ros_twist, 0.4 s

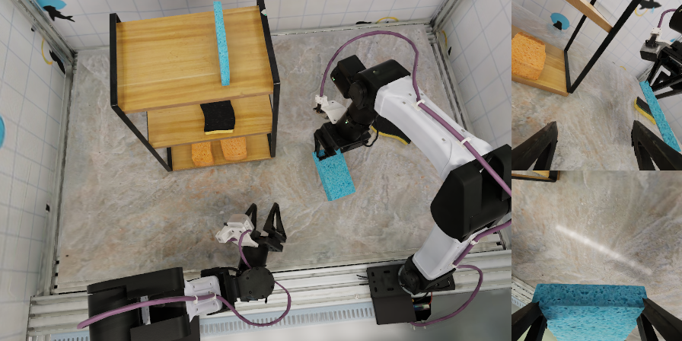R 302 -135 130, -19 30 -93, 32 -88 -35, 67. L 184 32 123, 94 -31 -11, -19 -78 59, 60. Camera 28 58 873, 32 -2 -95, -9 -100 -1

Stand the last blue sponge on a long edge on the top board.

right_twist: {linear: {x: -0.019, y: 0.064, z: 0.024}, angular: {x: 0.23, y: 0.11, z: -0.32}}
right_gripper: {position: 0.056}
left_twist: {linear: {x: -0.030, y: -0.061, z: 0.035}, angular: {x: -0.27, y: 0.00, z: -0.10}}
left_gripper: {position: 0.060}
